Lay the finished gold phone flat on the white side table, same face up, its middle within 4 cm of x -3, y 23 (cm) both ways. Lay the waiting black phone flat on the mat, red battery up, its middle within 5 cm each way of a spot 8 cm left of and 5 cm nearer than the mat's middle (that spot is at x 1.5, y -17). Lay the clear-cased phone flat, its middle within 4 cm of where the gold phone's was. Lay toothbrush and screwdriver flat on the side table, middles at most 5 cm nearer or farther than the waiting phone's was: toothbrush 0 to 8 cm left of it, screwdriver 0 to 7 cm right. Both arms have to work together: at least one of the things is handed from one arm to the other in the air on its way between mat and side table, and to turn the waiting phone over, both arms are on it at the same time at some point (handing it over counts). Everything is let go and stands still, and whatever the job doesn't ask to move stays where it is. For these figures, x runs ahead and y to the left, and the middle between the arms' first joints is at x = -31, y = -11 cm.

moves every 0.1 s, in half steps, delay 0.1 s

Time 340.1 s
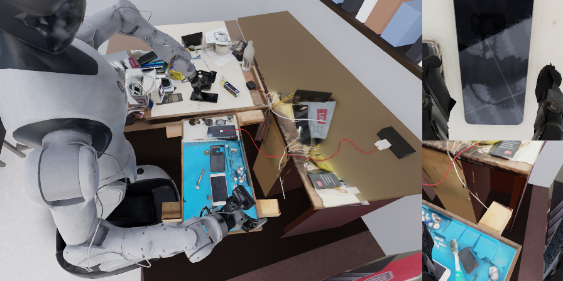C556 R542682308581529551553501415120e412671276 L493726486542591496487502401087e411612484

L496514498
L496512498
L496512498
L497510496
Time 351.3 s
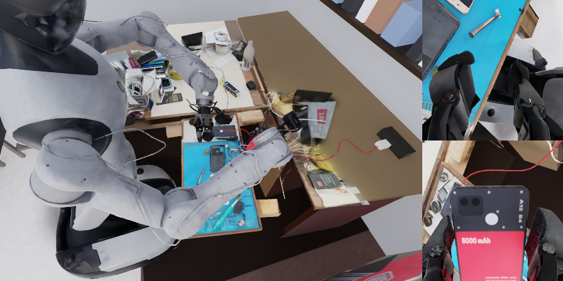C556 R561675371524574563558541430080e481645290 L494695379496568427427447455032e438616465

R522498482486498488490 L494538453517544470500
R512500490494500495490 L494538453516544472500
R507500495e504488487 L494538453516544472500
R505500494e504488487 L494538454516546472500
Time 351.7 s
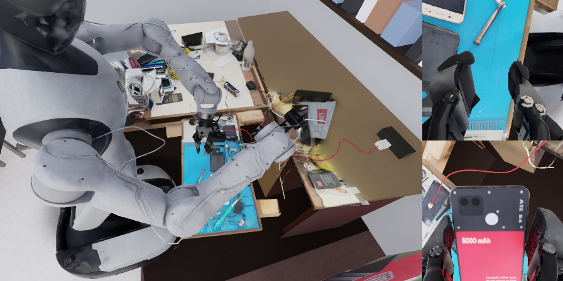C556 R565675369528577557563530428080e484642290 L493704370490578439407470478032e446618455

R506502492 L492538454516546472500
R505500494 L494540453516544472500
R504500496 L493540452516546472500
R504500497 L490538453515544474500
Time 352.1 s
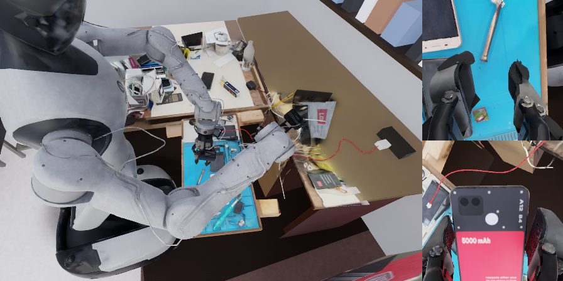C556 R565675368528578556563529428080e484640289 L491712361489587453401492508032e452619443

R504500497 L490538457514540476500
L493528470511528483500
L494516481507518490500e513488464
Re503492490 L499506493504508496500e510486480
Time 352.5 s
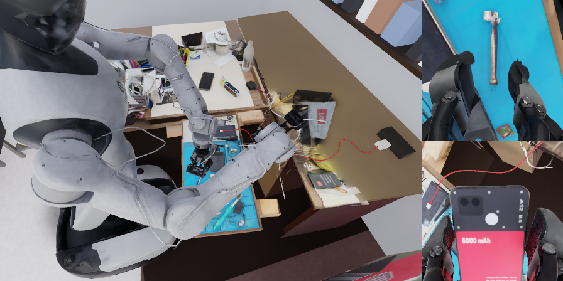C556 R565675368529577556563529428080e484640288 L489719353492593463406505532032e456620433

Re503492490 L504500500
L505500503
hold
hold
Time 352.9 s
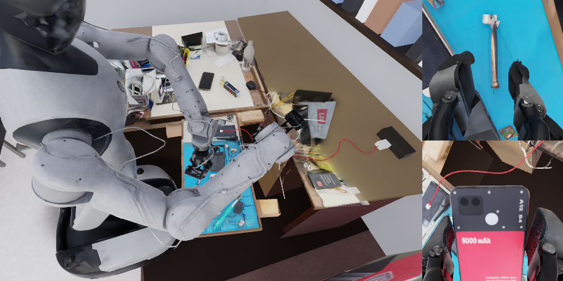C556 R566675367529577556563529428080e485639288 L489719353493593465406506535032e457619431

hold
L502504501
L502508501
L500512500
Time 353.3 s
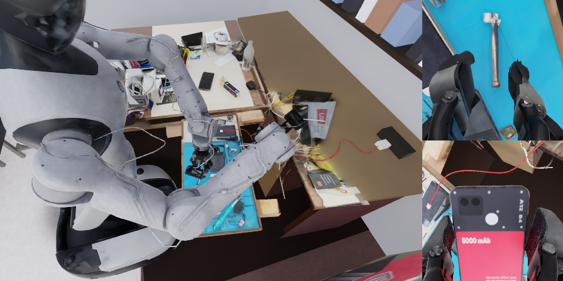C556 R565675368529577556563529428080e485639288 L490720353493593465406506535032e457619431

L498512499
L496512498
L499512497497500501500
L499514497e504496488
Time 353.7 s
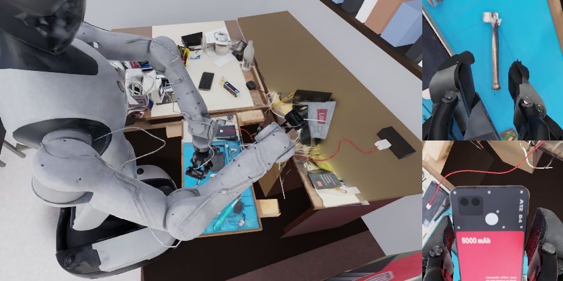C556 R565675368529577556563529428080e485639288 L490722353493593465406506535032e456620430

L500514500e504494487
L501510503
L502510501
L500512500
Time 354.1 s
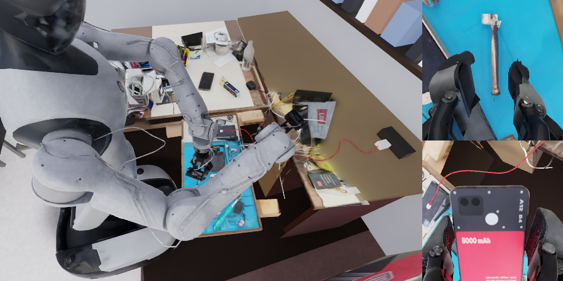C556 R565675368529577556563529428080e485639288 L490724353493593464406506535032e457620429

L498512499
L498512499
L499512497
L498510499e504498488
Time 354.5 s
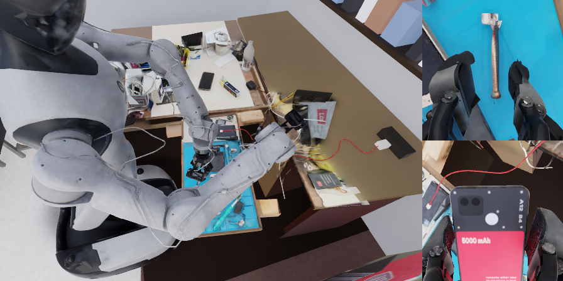C556 R565675368529577556563529428080e485639288 L490726353493593464406506535032e457621427

L498510499e504496488
L502510501
L502510501
L500510500
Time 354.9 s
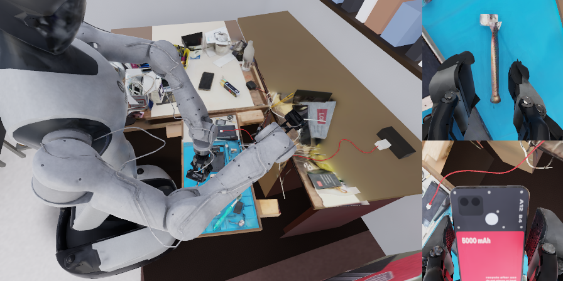C556 R565675368529577556563529428080e485639288 L490728352493593464406506535032e457621426

L498510499
L498510499
L498510499
L500508500
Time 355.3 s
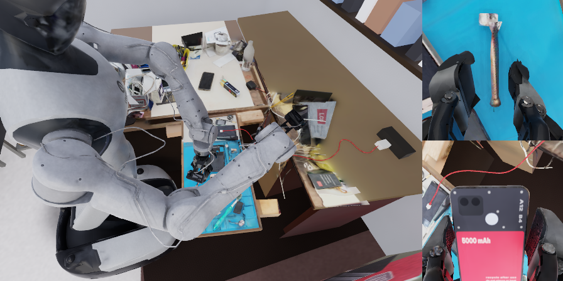C556 R565675368529577556563529428080e485639288 L490730352493593464406506535032e457622425

L498508499
L498510499
L498510499
L500500500
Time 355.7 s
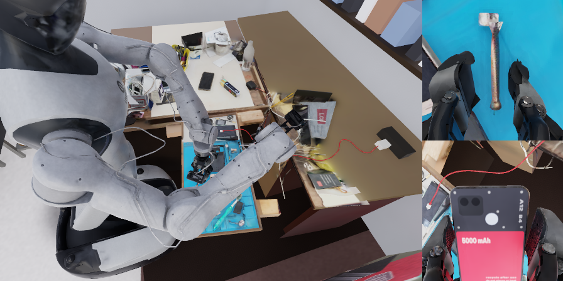C556 R565675368529577556563529428080e485639288 L490731352493593464406506535032e456623425

L500500500
hold
hold
L500500500500500500492
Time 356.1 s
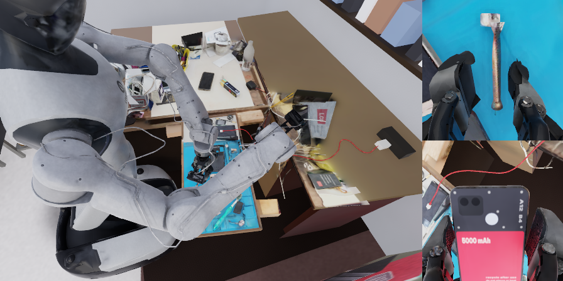C556 R565675368529577556563529428080e485639288 L490731352493593464406506535032e456623424

L500500500500500500492
L500500500500500500495
hold
hold
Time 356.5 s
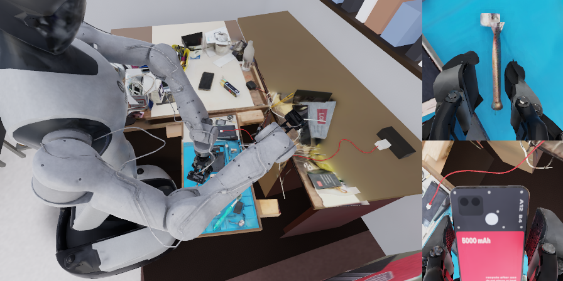C556 R565675368529577556563529428080e485639288 L490731352493593464406506535024e456623424

hold
L500500500500500500475
L500500500500500500475
L500500500500500500484
L500500500500500500484
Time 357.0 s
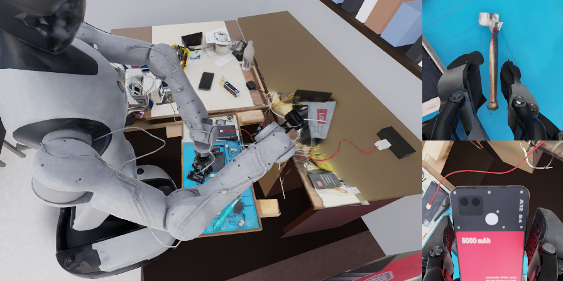C556 R565675368529577556563529428080e485639288 L490731352493593464406506535016e456623424

L500500500500500500484
L500488500
L500476500
L502442501
L504416502
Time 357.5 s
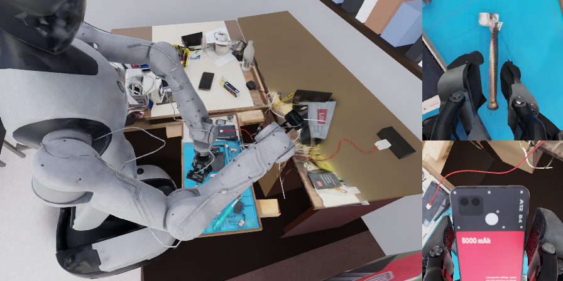C556 R565675368529577556563529428080e485639288 L490727352492593464406506535016e457621425

L504440500
L504478500
hold
hold
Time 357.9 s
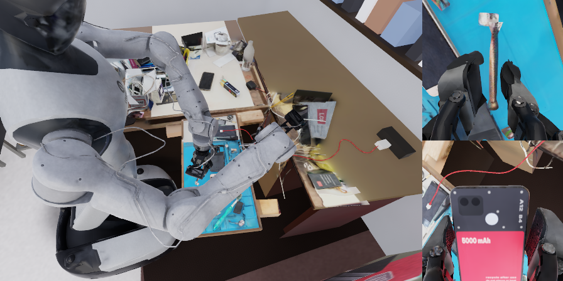C556 R565675368529577556563529428080e485639288 L490718352493593464407506535016e458615430

hold
L501492521500492500490
L502484537500484500490
L505472576497468501490
L503460602497454501490
L505468625499446502490
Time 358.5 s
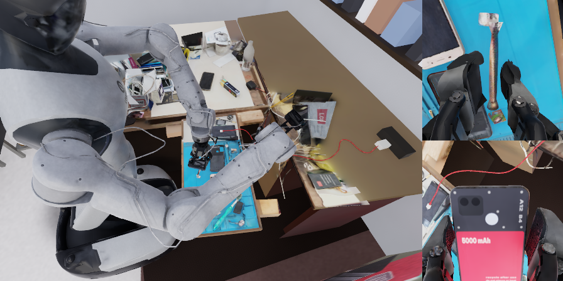C556 R565675368529577556563529428080e485639287 L491715363499593462402506518016e455612440

L501478623497446501490
R484508501498496499490 L501492628499446502490
R467516504496490498490 L500498631498444504490
R429540507491478496490 L500500630498444504490
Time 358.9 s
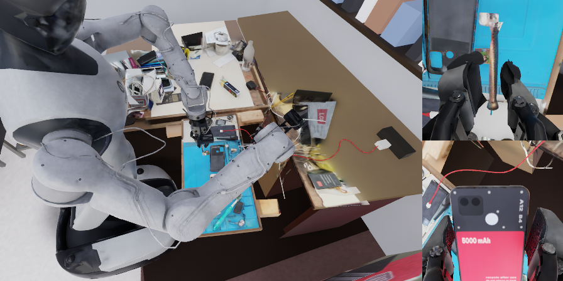C556 R564676368528577556564529429080e484640286 L492711388513592464403505478016e444607462

R399554510486470493490 L501500632499444502490
R380566512484464492490 L502500631499444502490
R376566512485462490490 L501500632499442502490
R376568512484462492490 L501500632499442502490
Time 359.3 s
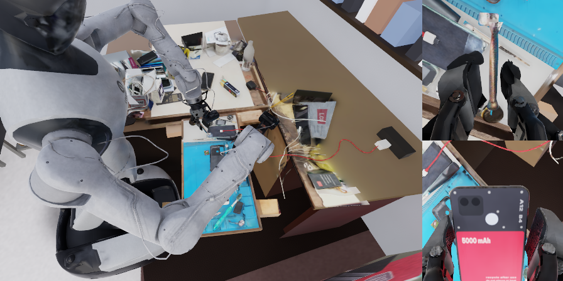C556 R545685370521581555579518442080e479645279 L494711415526592471420503440016e429605475

R376566512484462492490 L498502631498444504490
R376564512484462492490 L500502631499442502490
R376564512484464492490 L503502633499442502490
R375564514485464490490 L503502633497442501490
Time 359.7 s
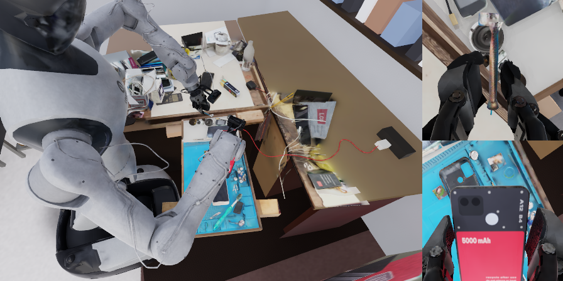C556 R521698372514586549592507462080e473649274 L494711442534592482451501413016e417605482

R373564513484462492490 L504502636499442502490
R376564512484462492490 L503512633499444502490
R378562513484464492490 L503520629499446502490
R401566511488470496490 L500542589502462501490
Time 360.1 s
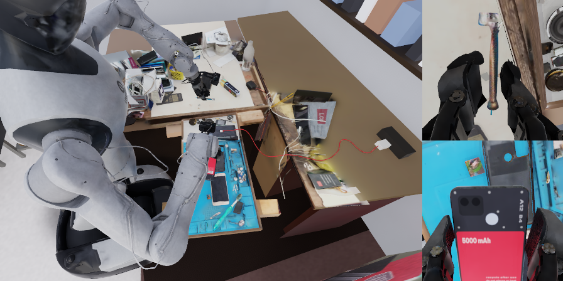C556 R498711374509590542599496486080e469653273 L495712468537593495490499401016e411606484

R426568510492478498490 L499558551502480501490
R463570502496490498490 L496568512499494502490
R479570503 L498564504
R493554496 L496548498
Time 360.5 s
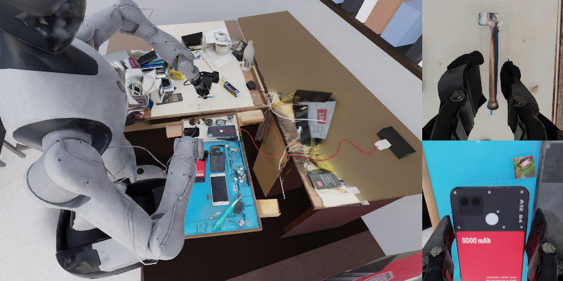C556 R486724376506592539600494499080e466656275 L496723478538593501504499400016e413611483

R494538499 L496532498
R496520503 L498516499
R495512502 L499510497
R495506502 L500506500
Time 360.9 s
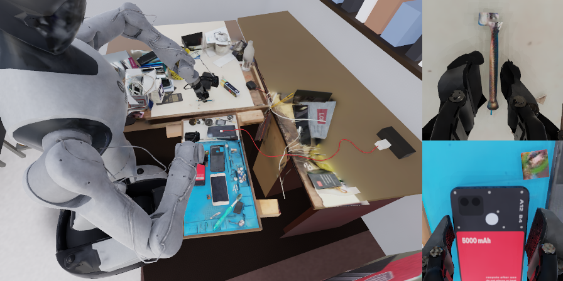C556 R486731375506592539600494499080e465658276 L495729478537593501504500400016e415614481

R495504502 L501504498
R495502502500498500514 L501502498500500500514
R495502502500498500513 L499502497500500500513
R495502502500498500510 L499502497500500500511
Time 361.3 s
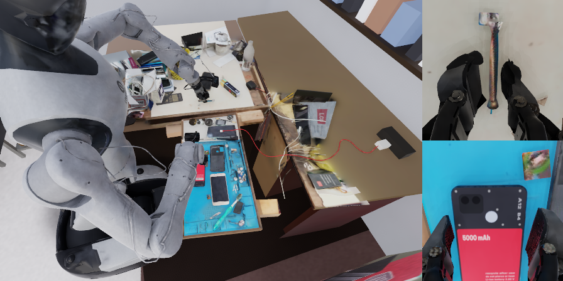C556 R486731375506592539600494499086e465658276 L496729478537593501504500400022e416614481

R496502500
hold
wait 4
R500482500 L500482500
R500466500 L500464500
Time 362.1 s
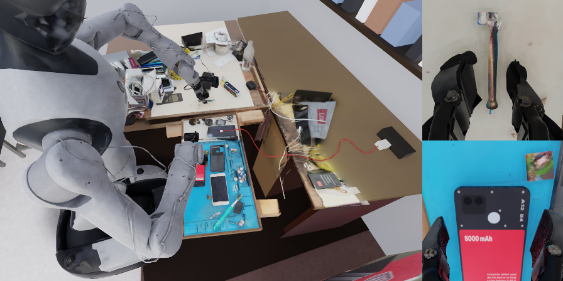C556 R485731375505592539600494500091e465658276 L495729477537593501504499400028e415614482

R512438486501506498500 L503438490499508497510
R522418469501512498500 L501422476498516495510
R536424433504522497460 L498426437496532491506
R545436404506530496460 L494438408494548490500
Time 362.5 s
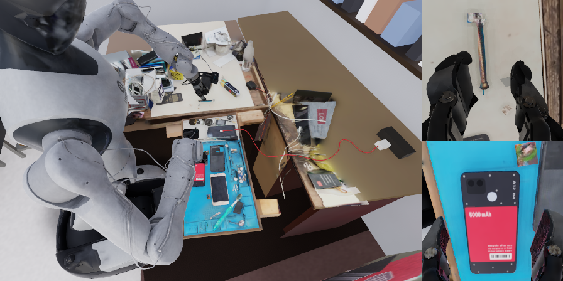C556 R486719371507592539600494495085e465654270 L495717473539592496494498400037e411608484

R546462380506534496460 L491446393491554491500
R545474377509534496475e445442395 L491446397492554489500
R546490371506536496486e441436404 L492448395492554489500
R546498371505538498495 L492448395492554489500
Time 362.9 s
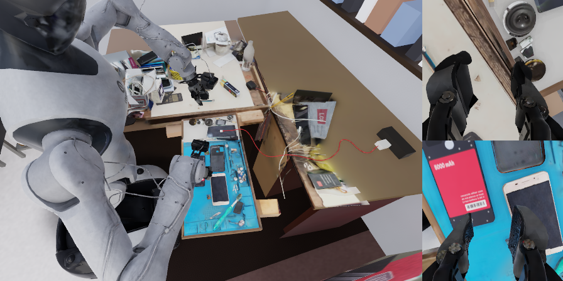C556 R495711349519589542596493471037e458643250 L492707451539589475456495410037e407603486

R545502368505538498500 L492448395493554487500
R546502367505536498500 L493448394493554487500
R546510367504536497500 L492446391492556489500
R546520367504536497500 L493446392492556489500
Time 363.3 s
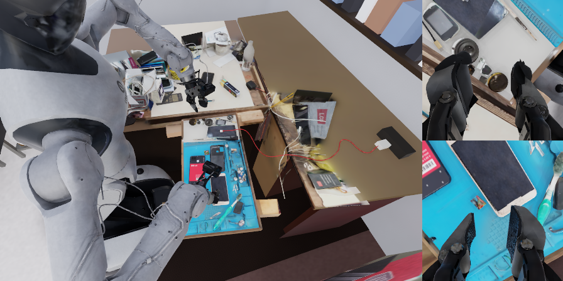C556 R504711324531586541585495447034e449626236 L489697429532584456424494435037e409601485

R537530389503530499500 L494448394493554487500
R531536410501524498500 L495448397493554487500
R515524452500512500500 L497460420494542490500
R503510477 L501470445495528493500
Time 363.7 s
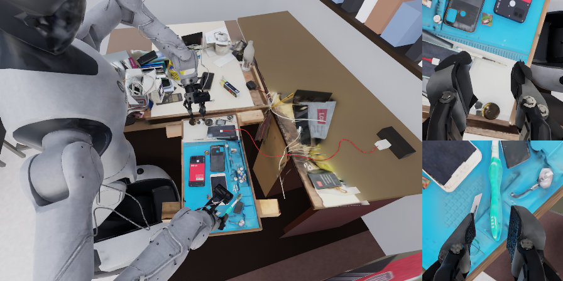C556 R511716305539584537574496432034e446616232 L487687407518579441405498469037e417600482

L503486477499512497500
L505492494
L504498504
L504498502
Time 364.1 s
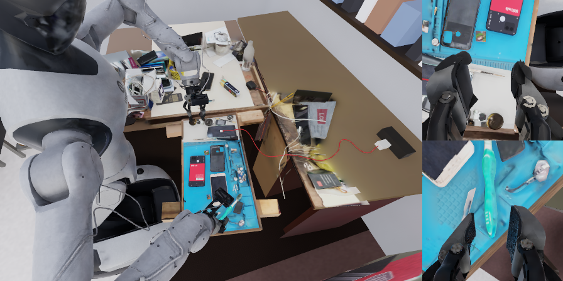C556 R511717304539585536573495432034e446616232 L487685402514578439403499477037e420599481

L504498502
L503498504
L504498502
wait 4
R501506503
R500512504
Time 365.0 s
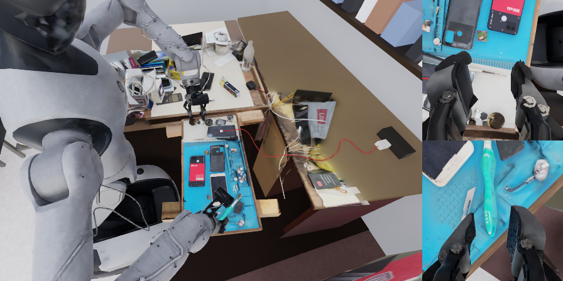C556 R511717303539585536573496432034e446616232 L487685402514578439403500477037e420599481

R500512504500498500500
R497514501
R497516501500498500500
R496516503
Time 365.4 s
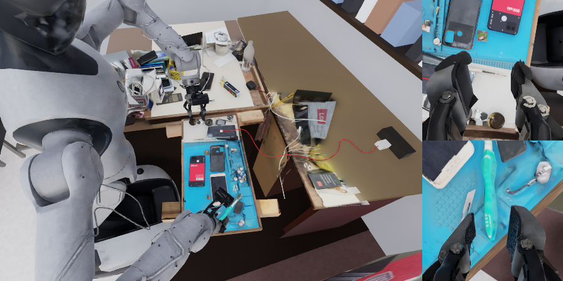C556 R512719304539585536574495432034e446618233 L487685402514578439403500477037e420599481

R496516503500498500500
R496516504
R496514504499498502500
R496516503
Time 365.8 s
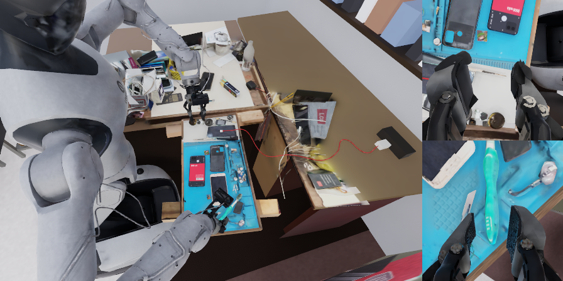C556 R511721305539585537574495433034e447620233 L487685402514578439403500477037e420599481

R498516499
R498514499
R497514501
R496516503
